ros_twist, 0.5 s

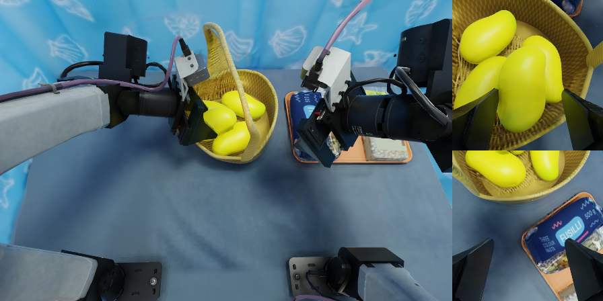R 262 -164 169, 48 54 -69, 82 -56 13, 86. L 319 31 99, 16 -88 -45, -94 -27 19, 75. Camera 50 1 558, 39 -2 -92, -3 -100 1

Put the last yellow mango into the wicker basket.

right_twist: {linear: {x: -0.056, y: -0.017, z: 0.010}, angular: {x: -0.03, y: 0.08, z: -0.16}}
right_gripper: {position: 0.087}
left_twist: {linear: {x: -0.015, y: 0.085, z: 0.078}, angular: {x: 0.03, y: -0.01, z: 0.04}}
left_gripper: {position: 0.077}
